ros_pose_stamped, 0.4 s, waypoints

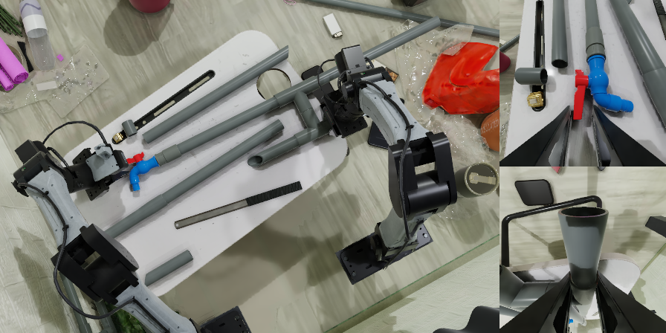R 304 -255 18, 0 26 -97, -100 3 1, 33. L 441 219 18, -1 -68 -73, -100 1 1, 32. Camera 151 42 1285, 12 -7 -99, -46 -89 0
right_pose: {position: {x: 0.3040, y: -0.2553, z: 0.0175}, orientation: {x: -0.691, y: 0.711, z: 0.095, w: 0.092}}
right_gripper: {position: 0.0332}
left_pose: {position: {x: 0.4405, y: 0.2189, z: 0.0180}, orientation: {x: 0.654, y: -0.661, z: 0.256, w: 0.264}}
left_gripper: {position: 0.0321}

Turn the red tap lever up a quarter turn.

right_pose: {position: {x: 0.3037, y: -0.2553, z: 0.0175}, orientation: {x: -0.691, y: 0.711, z: 0.095, w: 0.092}}
right_gripper: {position: 0.0000}
left_pose: {position: {x: 0.4400, y: 0.2177, z: 0.0182}, orientation: {x: 0.654, y: -0.661, z: 0.256, w: 0.263}}
left_gripper: {position: 0.0310}
